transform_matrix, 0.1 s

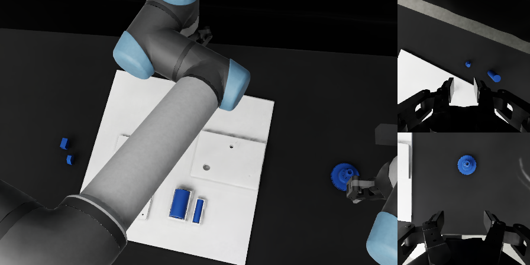R 440 -340 226, 0 1 -100, 0 -100 -1, 60. L 754 36 108, 6 2 -100, 34 -94 0, 32. Camera 248 -43 1069, 32 2 -95, 8 -100 0
right matrix: 1.000 -0.001 -0.004 0.440 -0.001 -1.000 0.006 -0.340 -0.004 -0.006 -1.000 0.226; gripper: 0.060
left matrix: 0.938 0.340 0.064 0.754 0.339 -0.941 0.023 0.036 0.068 0.000 -0.998 0.108; gripper: 0.032

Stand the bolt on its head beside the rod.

right matrix: 1.000 0.000 -0.004 0.440 0.000 -1.000 0.006 -0.340 -0.004 -0.006 -1.000 0.226
left matrix: 0.940 0.340 0.003 0.706 0.340 -0.940 -0.008 0.041 0.000 0.008 -1.000 0.137; gripper: 0.040
